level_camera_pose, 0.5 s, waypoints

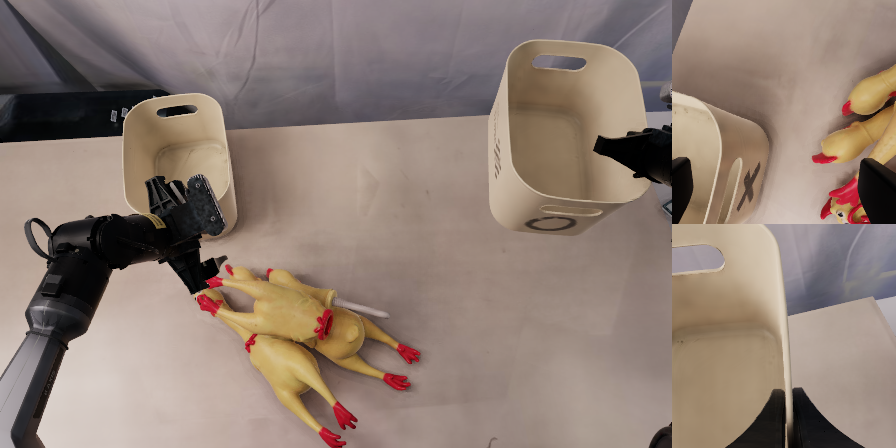R 399 569 402, 3 66 75, 99 10 -13, 3. L -192 688 327, 29 83 48, 40 35 -85, 90. Camera 905, 0 90 44, 100 0 0
R600642351503566575599510487003 L452672332529583548540535415090

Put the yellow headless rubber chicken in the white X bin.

R600642351503566575599510488000 L469677316533592522486527405099
